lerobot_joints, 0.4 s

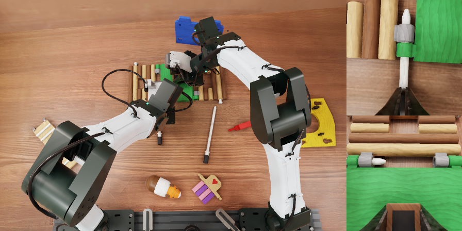R joints 20 138 105 -43 -38 -67, 441 22 36, -1 67 -74, 100 3 0, 26. L joints -33 105 53 -18 -13 -32, 334 82 18, 42 4 -91, 3 -100 -2, 7. Camera 50 10 786, 33 3 -94, -1 -100 -4
{"right_j1.pos": 20.1, "right_j2.pos": 137.5, "right_j3.pos": 104.6, "right_j4.pos": -42.7, "right_j5.pos": -38.1, "right_j6.pos": -66.6, "right_grip.pos": 28, "left_j1.pos": -33.2, "left_j2.pos": 105.4, "left_j3.pos": 53.1, "left_j4.pos": -17.5, "left_j5.pos": -13.4, "left_j6.pos": -32.1, "left_grip.pos": 7}

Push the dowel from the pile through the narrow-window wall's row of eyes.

{"right_j1.pos": 20.1, "right_j2.pos": 137.5, "right_j3.pos": 104.6, "right_j4.pos": -42.7, "right_j5.pos": -38.1, "right_j6.pos": -66.6, "right_grip.pos": 0, "left_j1.pos": -31.9, "left_j2.pos": 106.7, "left_j3.pos": 55.0, "left_j4.pos": -17.8, "left_j5.pos": -12.2, "left_j6.pos": -31.0, "left_grip.pos": 0}
